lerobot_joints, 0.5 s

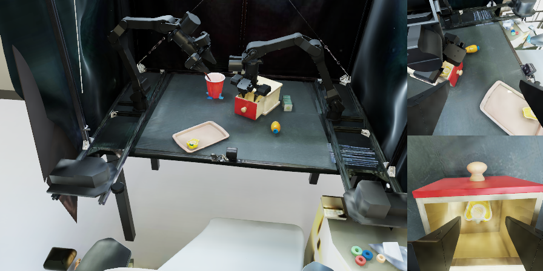R joints -8 119 101 -72 5 -59, 24 -64 89, 10 -2 -100, 53 85 4, 55. L joints -1 70 73 -44 -1 1, -76 115 287, -16 -75 -64, -97 23 -2, 86. Camera -1344 37 872, 80 7 -60, 9 -100 0
{"right_j1.pos": -7.8, "right_j2.pos": 119.2, "right_j3.pos": 100.7, "right_j4.pos": -72.5, "right_j5.pos": 5.5, "right_j6.pos": -58.7, "right_grip.pos": 64, "left_j1.pos": -1.0, "left_j2.pos": 69.7, "left_j3.pos": 73.2, "left_j4.pos": -43.7, "left_j5.pos": -0.6, "left_j6.pos": 1.1, "left_grip.pos": 100}

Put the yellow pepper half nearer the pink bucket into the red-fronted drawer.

{"right_j1.pos": -7.9, "right_j2.pos": 119.4, "right_j3.pos": 107.1, "right_j4.pos": -79.0, "right_j5.pos": 5.2, "right_j6.pos": -58.6, "right_grip.pos": 63, "left_j1.pos": -1.0, "left_j2.pos": 69.7, "left_j3.pos": 73.3, "left_j4.pos": -43.7, "left_j5.pos": -0.6, "left_j6.pos": 1.1, "left_grip.pos": 100}
